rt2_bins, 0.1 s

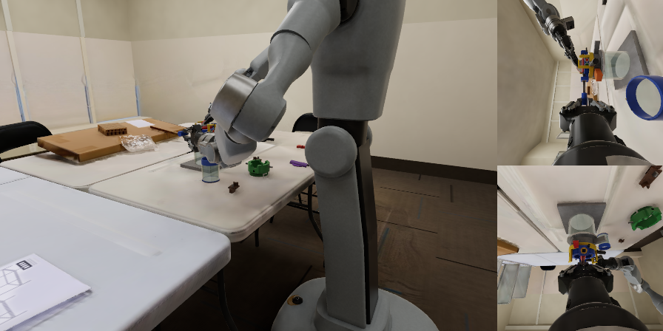R 520 2 172, 5 88 -47, -100 6 1, 4. L 520 123 151, 91 -43 0, 0 -2 -100, 18. Camera -246 975 371, 49 -82 -29, -86 -51 0

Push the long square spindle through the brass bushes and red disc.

0 128 128 128 128 128 128 248 128 127 128 129 129 127 255
